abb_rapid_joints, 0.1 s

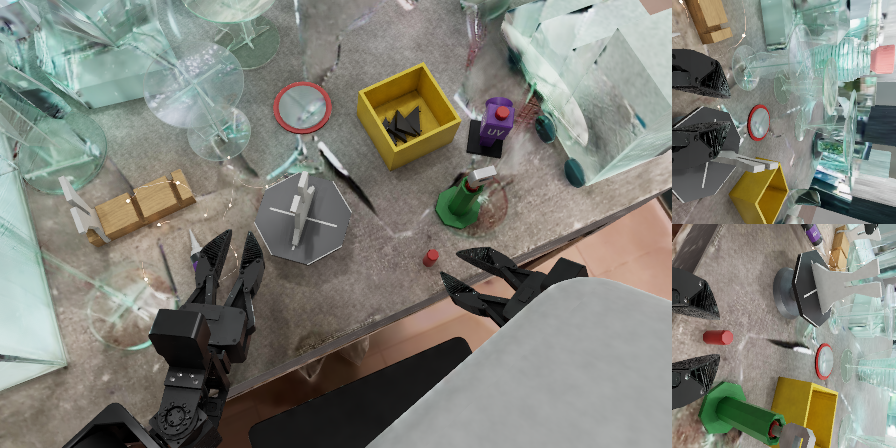R joints 57 -44 2 -142 -24 16 -9, 267 -176 69, 74 36 -56, 44 -90 1, 35. L joints -5 69 -52 -135 50 0 34, 400 101 162, 83 -46 -33, -48 -88 3, 22. Camera 171 56 836, 28 -12 -95, -38 -92 0
T_ROB_R: MoveAbsJ [57.2,-44.2,2.0,-141.6,-23.7,15.7,-8.9], vmax, fine, tool0;
T_ROB_R: g_MoveTo 35.4;
T_ROB_L: MoveAbsJ [-5.5,68.9,-52.4,-135.2,50.2,-0.2,33.7], vmax, fine, tool0;
T_ROB_L: g_MoveTo 22.3;

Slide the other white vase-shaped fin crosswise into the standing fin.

T_ROB_R: g_MoveTo 36.2;
T_ROB_L: MoveAbsJ [-3.2,71.9,-46.6,-135.2,57.4,0.6,37.8], vmax, fine, tool0;
T_ROB_L: g_MoveTo 22.7;
